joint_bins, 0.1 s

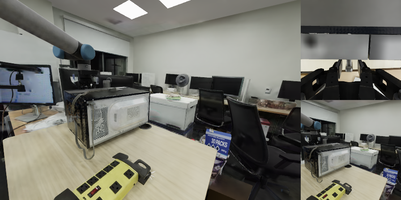R joints -167 -67 86 -108 -92 107, 585 267 220, 0 -4 -100, -100 6 0, 31. Camera 223 -531 376, 80 56 -22, 59 -81 6

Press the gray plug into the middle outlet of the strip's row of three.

128 127 126 131 128 128 140
